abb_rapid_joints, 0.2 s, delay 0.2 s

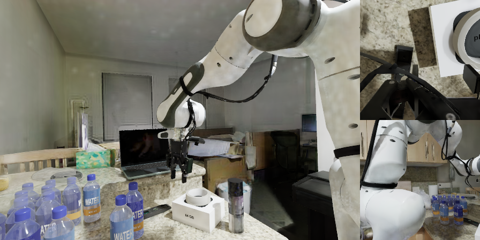R joints 16 7 -29 -120 7 127 -104, 562 -112 143, 4 2 -100, -100 3 -4, 63. Camera 34 399 386, 71 -71 1, -71 -71 -3
MoveAbsJ [16.3,6.7,-28.8,-119.5,7.0,127.5,-103.8], vmax, fine, tool0;
g_MoveTo 63.0;

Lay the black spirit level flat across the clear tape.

MoveAbsJ [19.2,23.6,-23.1,-107.0,12.6,128.6,-90.1], vmax, fine, tool0;
g_MoveTo 75.8;
